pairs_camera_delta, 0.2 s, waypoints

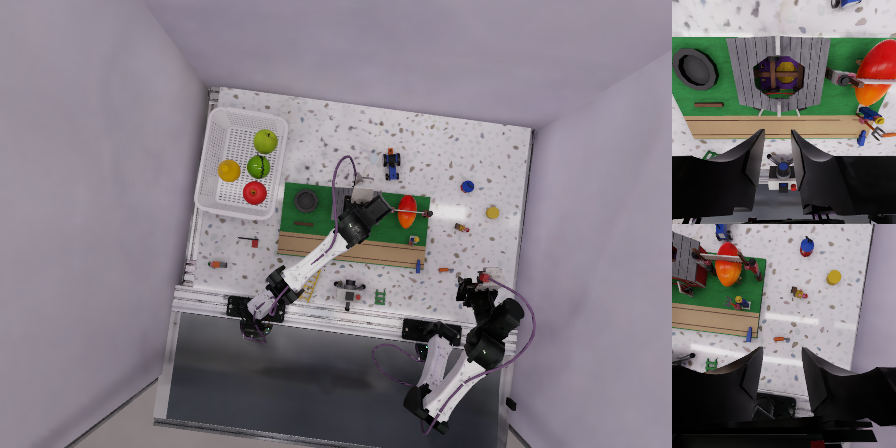R 385 160 1185, -2 -73 68, 100 -2 1, 49. L 61 -14 1264, 3 -29 96, 100 10 0, 35. Camera 1429, -1 -4 -100

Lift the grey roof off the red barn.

R: position x=+0 y=+0 z=+0 rotation rx=-0.5 ry=+0.1 rz=-0.1 grip=-1 | L: position x=-1 y=+0 z=+26 rotation rx=-0.2 ry=+0.3 rz=+0.2
